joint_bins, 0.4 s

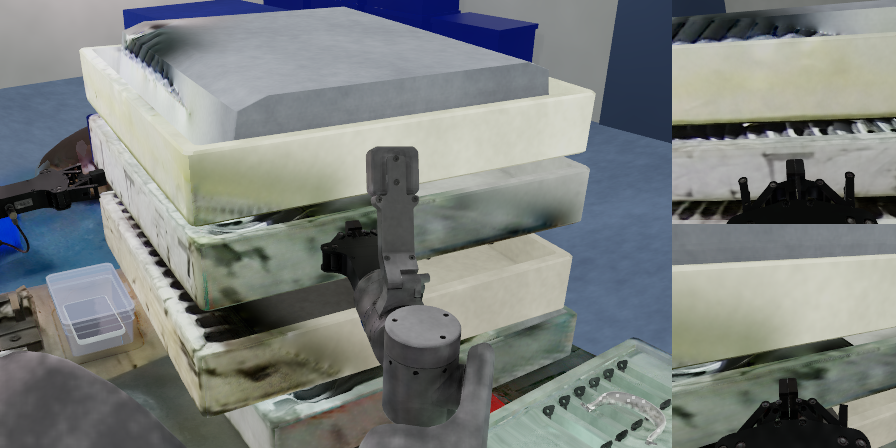R joints 15 14 -12 -103 19 23 24, 561 -39 354, 75 66 1, 66 -75 1, 0. L joints -11 16 -29 -91 -13 17 -58, 544 332 348, 87 -49 8, -49 -87 0, 0. Camera -90 -397 703, 79 46 -42, 51 -86 1

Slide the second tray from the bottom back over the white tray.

115 127 123 140 122 102 129 0 150 114 132 121 133 110 127 0
